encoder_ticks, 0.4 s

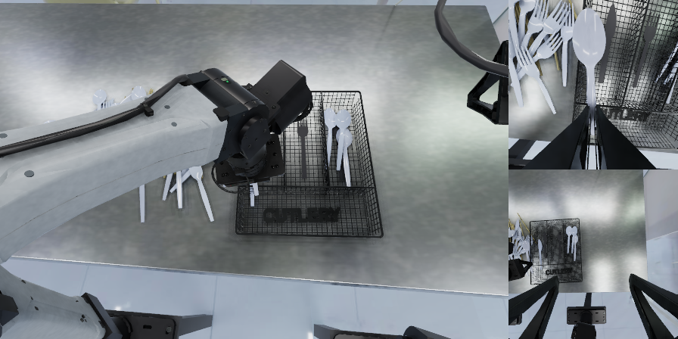R joints -13 76 98 -84 -7 -12, 271 -274 319, 49 1 -87, 1 -100 -1, 98. L joints -41 100 73 -53 -8 -52, 283 17 90, 22 -1 -98, 20 -98 5, 9. Camera 62 -25 560, 43 8 -90, 8 -100 -5
1897,2910,3167,1093,1969,1912,98,1584,3187,2881,1442,1960,1456,9

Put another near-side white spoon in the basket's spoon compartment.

1897,2910,3167,1093,1969,1912,98,1524,3334,3068,1406,1971,1432,3
